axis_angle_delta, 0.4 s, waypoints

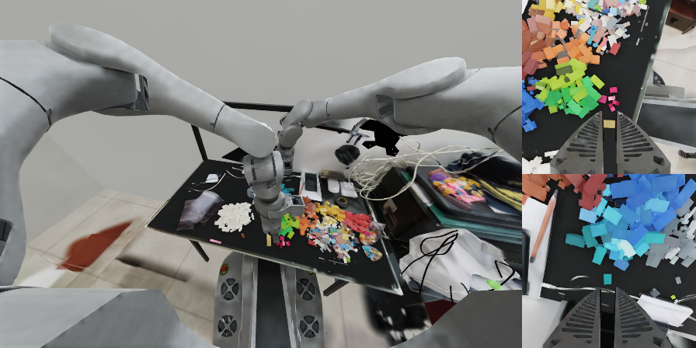R 502 -65 51, 31 5 -95, -13 99 1, 23. L 147 -25 54, -1 -13 -99, -100 -7 2, 22. Base. Camera -107 25 597, 75 1 -67, 0 -100 -1

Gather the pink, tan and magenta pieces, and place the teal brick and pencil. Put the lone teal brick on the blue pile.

right position: 0.0 0.0 0.0; rotation: 0.57 -0.12 -0.81 0.1; gripper: 2.5
left position: -0.7 -5.1 -0.4; rotation: 0.88 -0.03 0.48 8.7; gripper: 2.3
base: 0.0 0.0 0.0
